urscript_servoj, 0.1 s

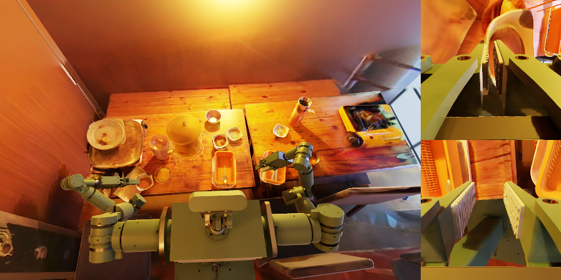R joints 138 -87 70 115 54 -133 -111, 358 -268 181, 11 38 -92, -12 -91 -39, 32. L joints -110 -88 45 -123 -54 144 -9, 326 427 130, 24 -66 -71, 3 -73 69, 5. Camera -119 22 1366, 49 -1 -87, -4 -100 -1
servoj([2.4101, -1.5134, 1.2293, 2.0123, 0.9487, -2.3225, -1.9378]) # right
rq_move(161) # right
servoj([-1.9174, -1.5421, 0.7784, -2.1463, -0.9379, 2.5209, -0.1583]) # left
rq_move(239) # left

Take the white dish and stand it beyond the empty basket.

servoj([2.4007, -1.5526, 1.2866, 2.0114, 1.0002, -2.2954, -1.9393]) # right
rq_move(194) # right
servoj([-1.9520, -1.6443, 0.9301, -2.2148, -0.9108, 2.5505, -0.2372]) # left
rq_move(255) # left
